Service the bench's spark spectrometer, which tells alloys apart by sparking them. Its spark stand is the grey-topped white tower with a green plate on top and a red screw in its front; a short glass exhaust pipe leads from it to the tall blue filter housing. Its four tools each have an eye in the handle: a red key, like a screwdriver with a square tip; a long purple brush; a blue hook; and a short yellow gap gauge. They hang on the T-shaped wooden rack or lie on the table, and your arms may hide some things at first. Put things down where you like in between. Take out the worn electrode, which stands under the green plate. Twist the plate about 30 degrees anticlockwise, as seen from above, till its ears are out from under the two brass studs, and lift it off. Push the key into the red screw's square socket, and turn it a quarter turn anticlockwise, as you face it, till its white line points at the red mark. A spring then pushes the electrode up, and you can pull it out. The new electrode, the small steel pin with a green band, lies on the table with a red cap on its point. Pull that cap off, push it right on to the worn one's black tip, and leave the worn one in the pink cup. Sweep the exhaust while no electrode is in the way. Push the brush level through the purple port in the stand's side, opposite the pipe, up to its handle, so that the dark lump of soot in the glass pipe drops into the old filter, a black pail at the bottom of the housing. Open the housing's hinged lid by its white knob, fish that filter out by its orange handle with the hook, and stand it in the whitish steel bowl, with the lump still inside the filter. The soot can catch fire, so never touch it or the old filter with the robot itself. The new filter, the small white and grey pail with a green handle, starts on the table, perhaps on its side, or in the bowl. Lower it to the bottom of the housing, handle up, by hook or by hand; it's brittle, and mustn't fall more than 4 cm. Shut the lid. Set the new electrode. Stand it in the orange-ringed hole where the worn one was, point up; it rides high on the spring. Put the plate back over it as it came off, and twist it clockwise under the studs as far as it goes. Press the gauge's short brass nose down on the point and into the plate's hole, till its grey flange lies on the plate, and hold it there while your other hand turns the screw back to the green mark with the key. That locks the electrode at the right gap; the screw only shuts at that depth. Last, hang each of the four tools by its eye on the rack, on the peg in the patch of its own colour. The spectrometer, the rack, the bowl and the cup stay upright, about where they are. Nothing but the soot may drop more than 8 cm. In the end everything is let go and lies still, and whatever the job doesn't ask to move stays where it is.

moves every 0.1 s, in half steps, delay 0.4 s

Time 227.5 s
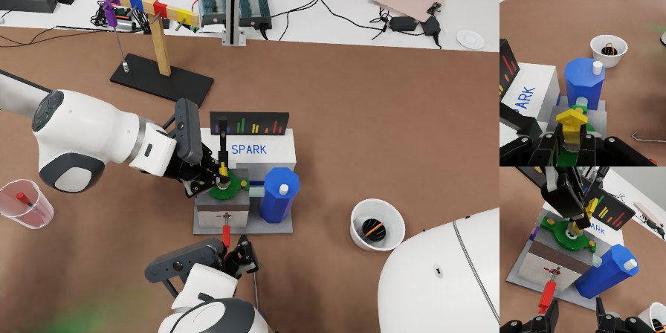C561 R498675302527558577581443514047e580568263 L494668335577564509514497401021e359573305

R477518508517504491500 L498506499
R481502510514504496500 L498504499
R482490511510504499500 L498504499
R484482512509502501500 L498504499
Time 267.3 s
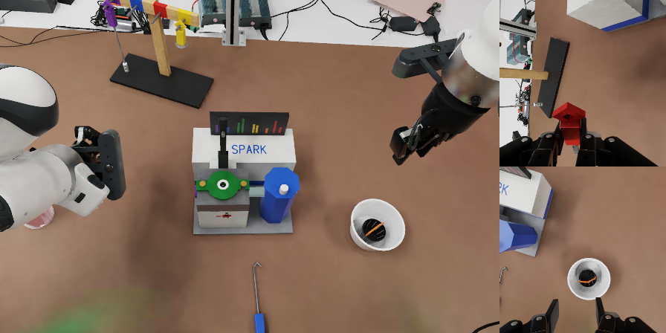C561 R575638332500600500593500536046e647551238 L429670359515567573518571432021e372550256

L545488681480450423490
L554494670480452426490
L559498661481454429490
L559502641484460435490
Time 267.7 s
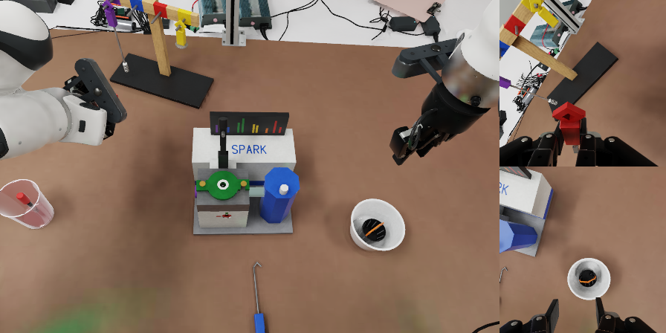C561 R575638332500600500593500536046e647551238 L430663385519563575559554440021e371554272

L559504625486466441490
L551506599489472452490
L542506580489478459490
L526508550493486473490
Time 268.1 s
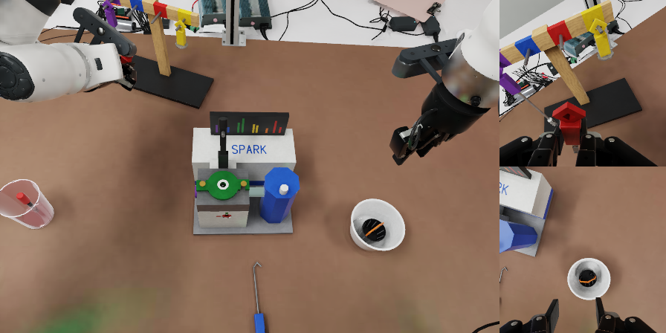C561 R575638332500600500593500536046e647551238 L436659409522561576586525456021e371561289

L513506529495492481490
L507504511495496488490
L504502505496498491490
L503502502497498494490
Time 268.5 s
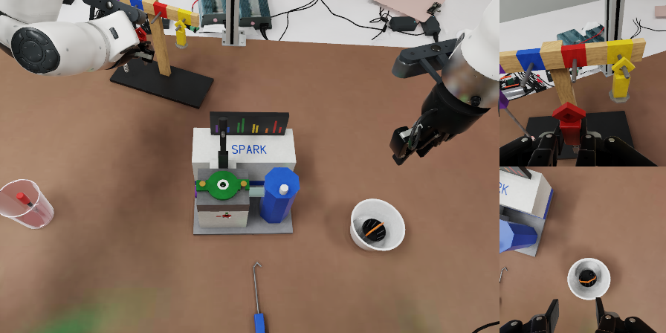C561 R575638332500600500593500536046e647551238 L443660422524559577594506466021e371568299

L502504501497498494490
L502504501497498494490
L502504501497498494490
L502504501497498494490
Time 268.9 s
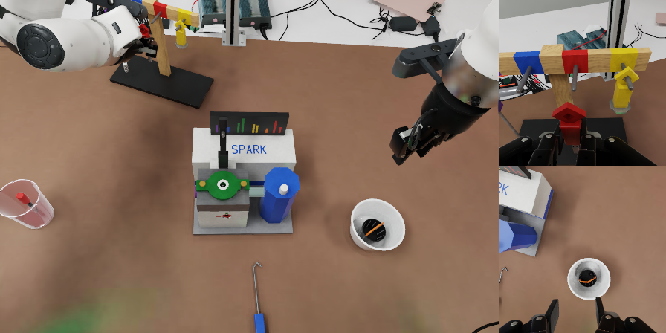C561 R575638332500600500593500536046e647551238 L443660423525559577594503467021e371570301

L502504501497498494490
L499506502
L499506502
L498506503
L499504502
hold
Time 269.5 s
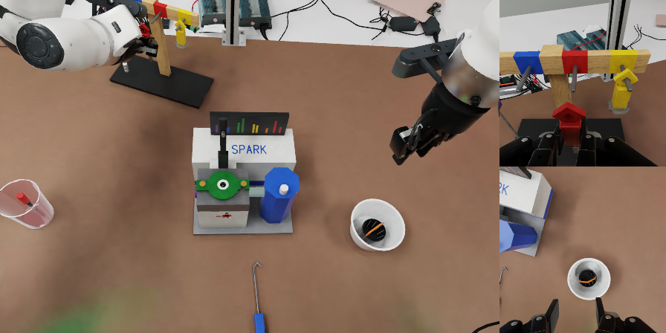C561 R575638332500600500593500536046e647551238 L444660423525559577595501468021e371570301

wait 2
L505506512499500502490
L508508523498500503490
L508510523
L508512526498504508490
L509512524498504508490
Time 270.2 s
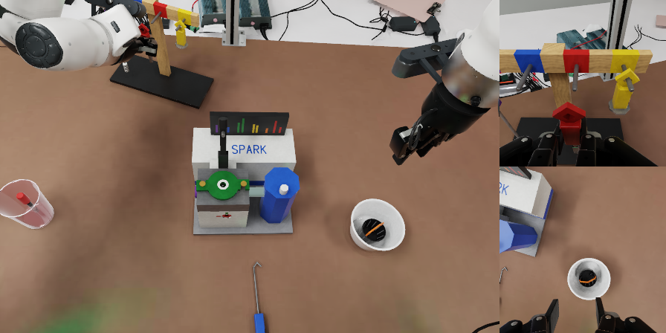C561 R575638332500600500593500536046e647551238 L443660423526559576595500468021e371570301

L510510522498504508490
L507508516499504509490
L508508514499504509490
L510506515498504508490
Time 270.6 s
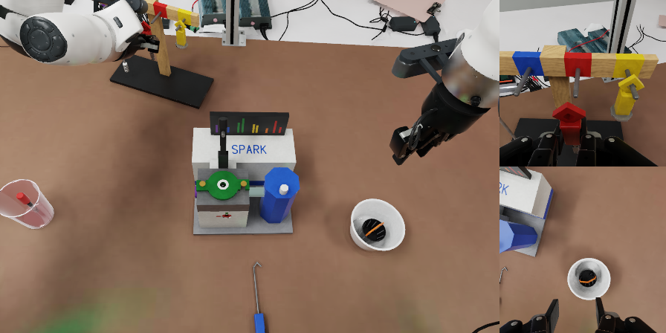C561 R575638332500600500593500536046e647551238 L444661426525561576595499469021e372572303

L510506519498504508490
L507508516498504508490
L505508512500502507490
L505508507500502507490
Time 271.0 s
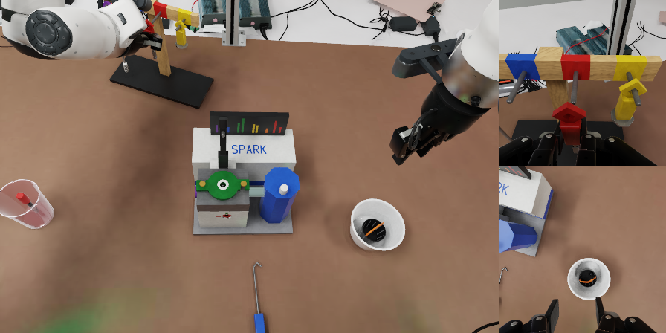C561 R575638332500600500593500536046e647551238 L445661428525562574595499469021e372573305

L504506505501502505490
L503504502501502505490
L503504502501502505490
L503502502501502505490
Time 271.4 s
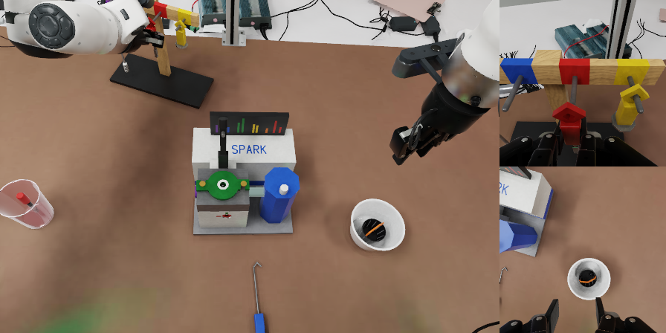C561 R575638332500600500593500536046e647551238 L446662430525563573595500468021e372575306

L503504502501502505490
L503504502501502505490
L503504502501502505490
L503502502501502505490
L503504502501502505490
L503502502501502505490
L501504503501502505490
L500504504501502505490
L498504503501502505490
L498504503501502505490
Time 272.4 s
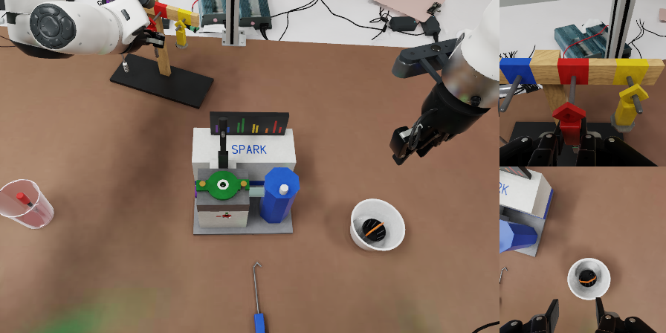C561 R575638332500600500593500536046e647551238 L446662430525563573595499468021e372575306

L499504502501502505490
L499502502501502505490
L499502502501502505490
L499502502501502505490
L499502502501502505490
L499502502501502505490
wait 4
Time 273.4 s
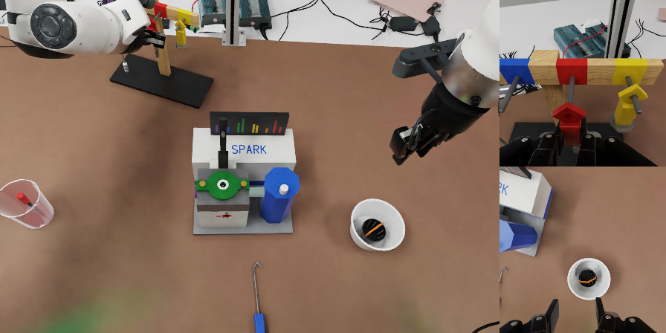C561 R575638332500600500593500536046e647551238 L447662430525563573594500467021e372575306

hold
hold
hold
hold
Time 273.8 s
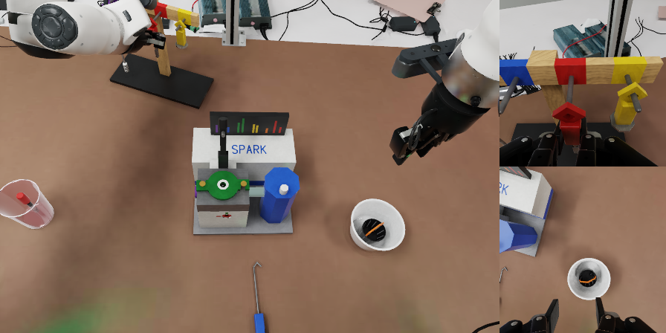C561 R575638332500600500593500536046e647551238 L447662430525563574594502467021e373575306

L501502505
L504502509499498502490
L505502512
L506502513
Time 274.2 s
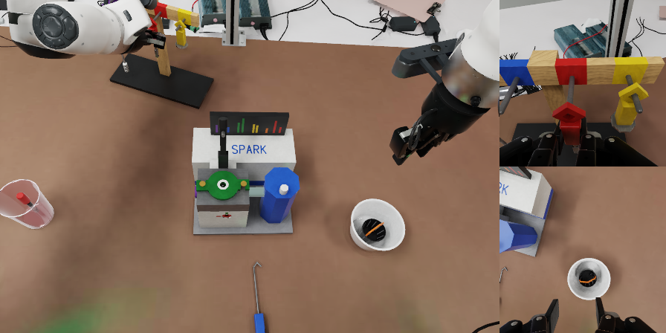C561 R575638332500600500593500536046e647551238 L446662430524563574594502467021e373575306

L509502517
L509502517
L509502517
L511502518
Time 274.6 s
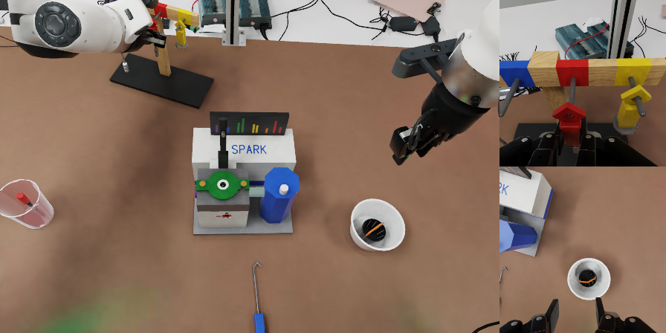C561 R575638332500600500593500536046e647551238 L446662431523564573595503468021e373575307

L511502518
L509502517
L507502511
L506500506
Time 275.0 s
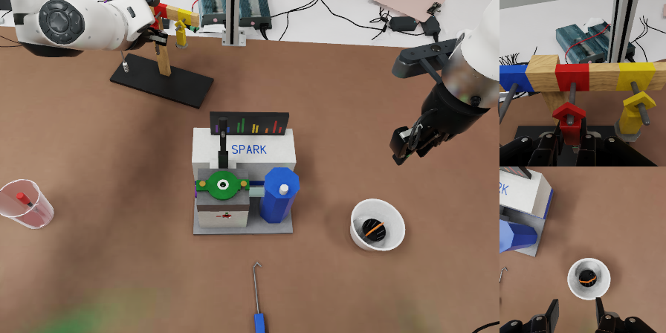C561 R575638332500600500593500536046e647551238 L447663434523564574595503468021e374577308

L503500502
hold
hold
hold
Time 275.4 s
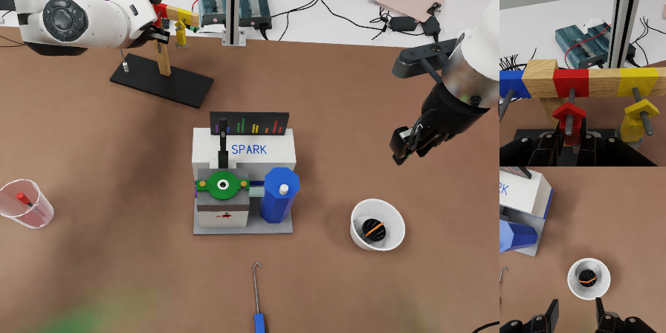C561 R575638332500600500593500536046e647551238 L448663436523564574595503468021e374578309

L503498499501500498525
L502498501501502498525
L502498501501502498525
L500498500501500498515
hold
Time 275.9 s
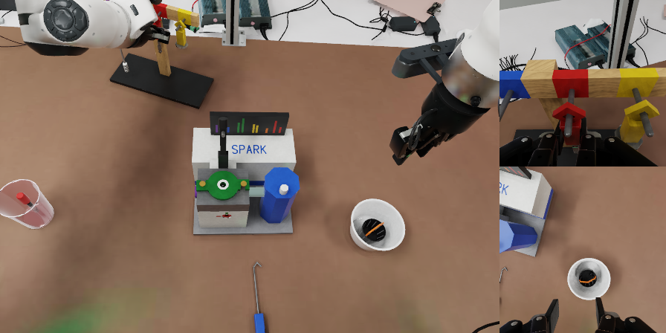C561 R575638332500600500593500536046e647551238 L448663436523564574595503468021e374579309

hold
hold
hold
hold
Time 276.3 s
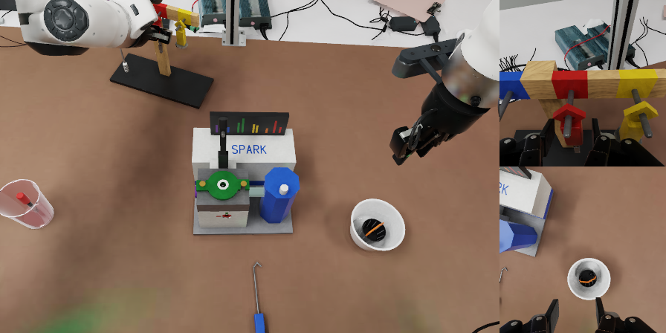C561 R575638332500600500593500536046e647551238 L448663436523564574595503468046e374579309

hold
hold
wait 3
L493480473499500497500
L484458444498500496500
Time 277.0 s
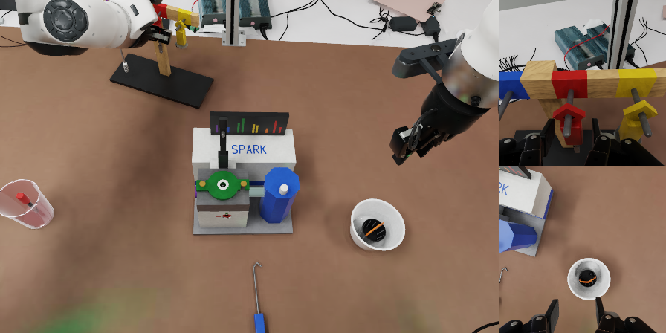C561 R575638332500600500593500536046e647551238 L448663436523563574595503468046e374579309

L472446398501510510500
L458438353505520528500
L455454312507528548500
L458470286509534563500
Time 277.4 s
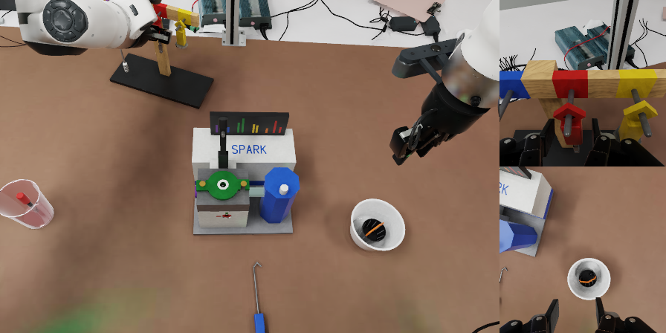C561 R575638332500600500593500536046e647551238 L448662435524563574595502468046e373578308

L469490271507540571500
L474506270507540576500
L486514274507544576500
L491518280506544573500
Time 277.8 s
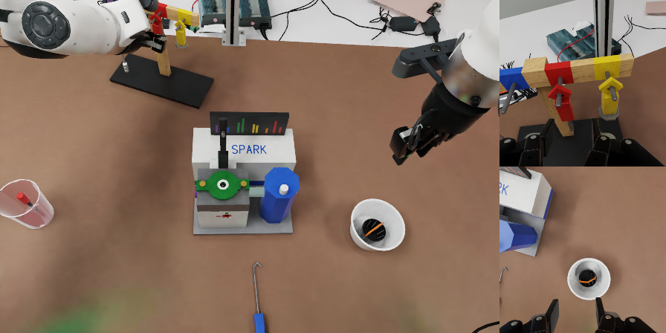C561 R575638332500600500593500536046e647551238 L448656421526563573590512457046e372569299

L499520287506546573500
L502522293507546571500
L506522298507548571500
L512524301505548570500
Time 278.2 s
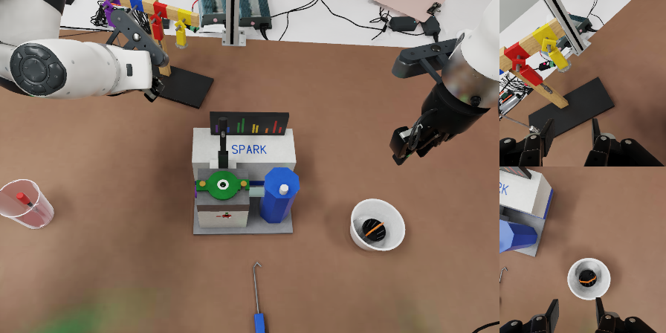C561 R575638332500600500593500536046e647551238 L452658387521569570564544437046e374556278

L517524308506550569500
L521526313505550568500
L533536320503552567500
L543544326499554566500
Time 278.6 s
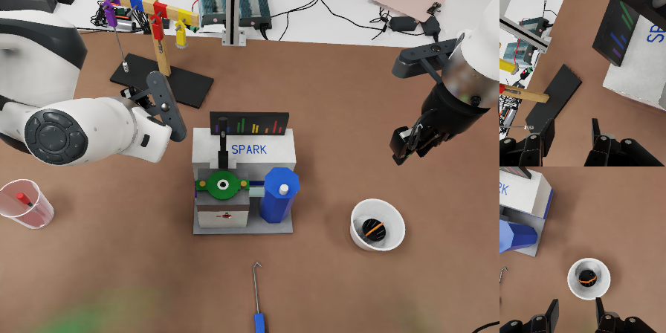C561 R575638332500600500593500536046e647551238 L459662362517572567533560427046e376552264

L549550332497556565500
L551554337494556566500
L560560345494556566500
L570564351492558565500
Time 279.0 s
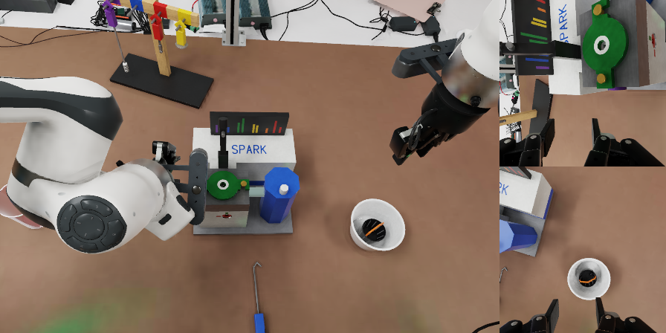C561 R575638332500600500593500536046e647551238 L469666334513575565491566425046e378551254

L583570357491558564500
L592576362490560566500
L598584367489560567500
L604590373489560567500
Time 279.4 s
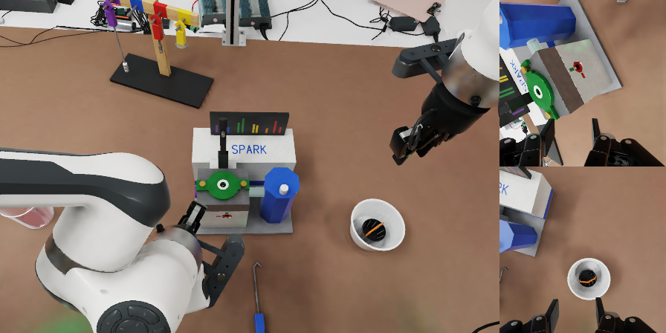C561 R575638332500600500593500536046e647551238 L481671306509576564447558439046e384552255

L598594388489556563500
L591592400490552561500
L572586419491546555500
L560576433492542549500
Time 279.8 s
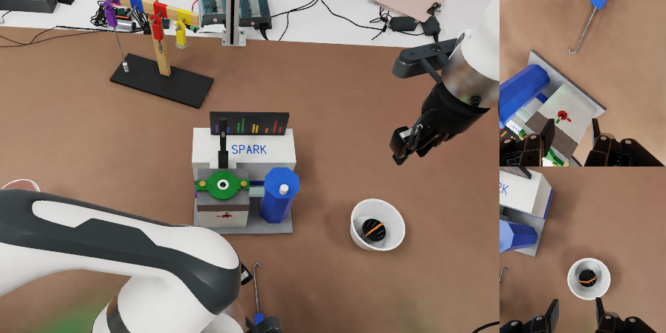C561 R575638332500600500593500536046e647551238 L497679285506579561417538459046e399560265

L543562451495534541500
L529550462495528536500
L513532478498520527500
L500516488500514521500
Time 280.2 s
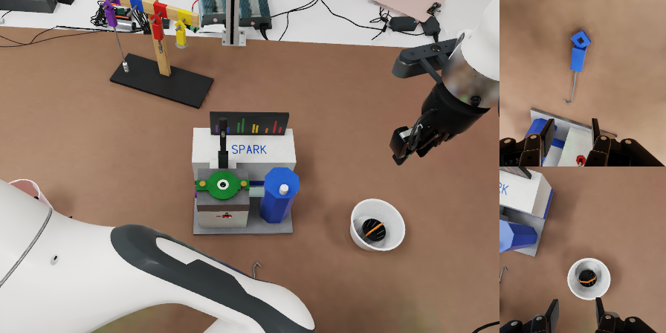C561 R575638332500600500593500536046e647551238 L510690270501583556404515478046e416574272

L491506495501512514500
L487500499502510513500
L484500500503510511500
L484500500503508511500
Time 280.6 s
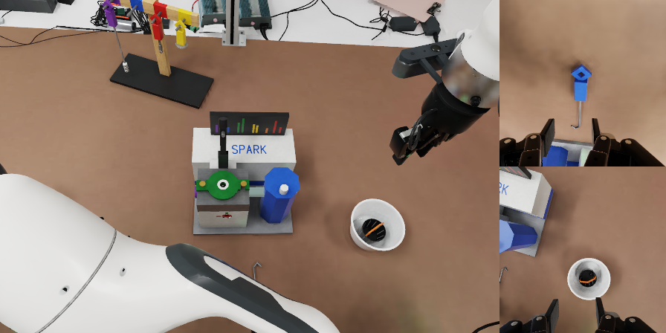C561 R575638332500600500593500536046e647551238 L515696266497584554401505486046e424582273

L484500500503508511500
L484500500503508511500
L484500500503508511500
L482502499503508511500
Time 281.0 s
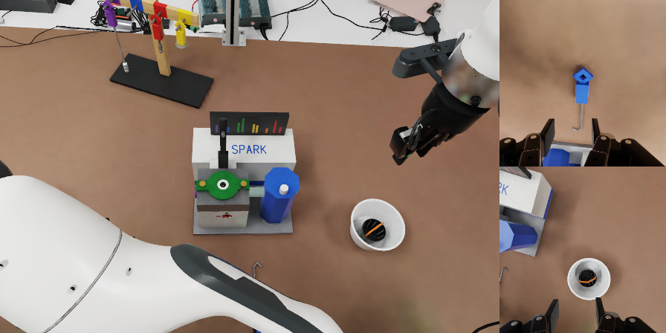C561 R575638332500600500593500536046e647551238 L516696266497585553401505487046e425583273

L483502497503508511500
L486500496502506508500
L487498495500504507500
L489498496501502505500
L488498497
L488498497
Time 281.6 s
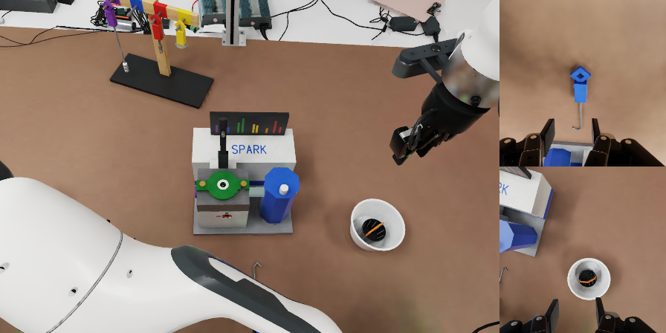C561 R575638332500600500593500536046e647551238 L515697266496584554401502489046e425583273

L489498498
L490498497
L490498497
L490498497
L490498497
L490498497
L490498497
L492498498
L492496498
L494496499
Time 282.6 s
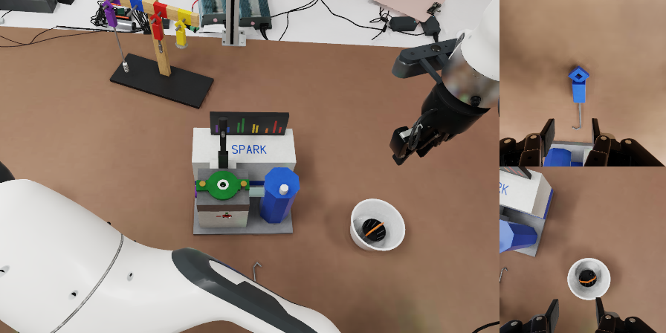C561 R575638332500600500593500536046e647551238 L515697266496584555400501490046e425583272

L493496500
L493496500
L496520502496498500491
L501542505494498499491
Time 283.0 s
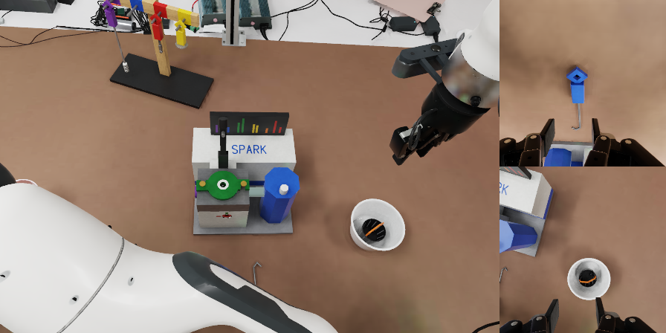C561 R575638332500600500593500536046e647551238 L515697265495583555400500491046e425584272

L501562510494500499492
L502574508494500499500
L503574506
L506566506
L510554503497500494500
L513542501497498494500
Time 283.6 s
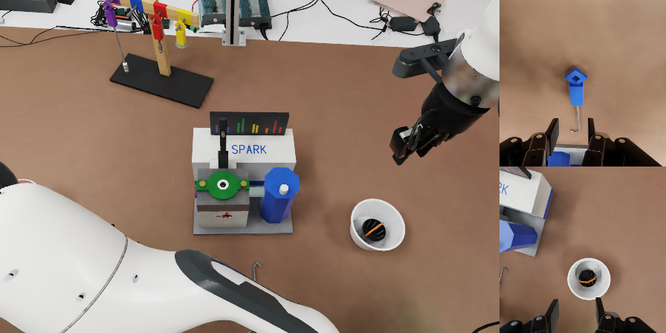C561 R575638332500600500593500536046e647551238 L514700267495584555400500491037e426585272

L513534501498498492500
L514526499500498493500
L513524498500498493500
L513526498498496492500
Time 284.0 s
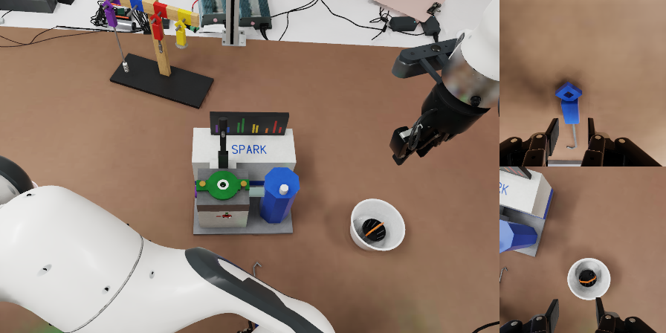C561 R575638332500600500593500536046e647551238 L513709269494584554400498492037e428588274

L513526498498496492500
L510522499500498493500
L505518499502498497500
L506514497
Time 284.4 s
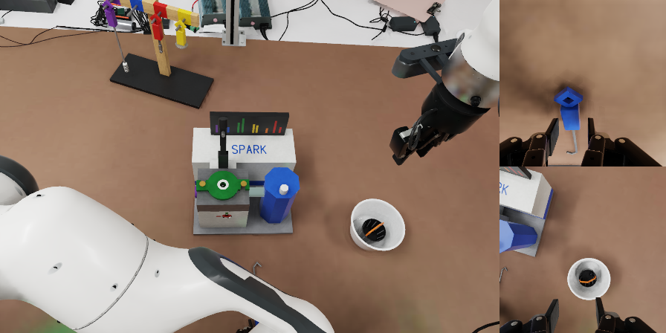C561 R575638332500600500593500536046e647551238 L513711270494584554400498492037e429590274

L506512497
L506510497
L506510497
L505510499
